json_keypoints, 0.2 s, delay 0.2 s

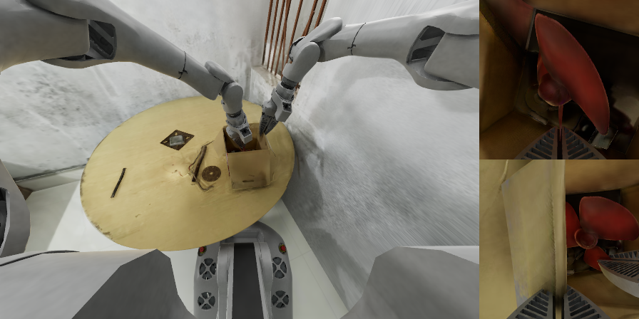R 576 -98 167, 6 24 -97, -6 97 24, 7. L 568 0 90, 23 -16 -96, -44 87 -24, 1. Base. Head 0 50. Camera 44 25 598, 64 -1 -77, -1 -100 1
{"right": {"points": [568.3, -127.3, 283.3, 576.7, -111.3, 163.9, 575.1, -84.8, 170.4]}, "left": {"points": [540.2, 19.0, 205.2, 563.2, 9.3, 87.3, 572.3, -8.7, 92.4]}, "base": [0.0, 0.0, 0.000], "head": [0.000, 0.881]}

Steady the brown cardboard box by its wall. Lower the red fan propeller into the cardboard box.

{"right": {"points": [568.5, -127.5, 283.3, 576.7, -107.9, 164.8, 575.6, -88.5, 169.6]}, "left": {"points": [541.9, 19.4, 203.0, 560.1, 20.5, 82.4, 579.3, -17.4, 92.9]}, "head": [0.000, 0.879]}
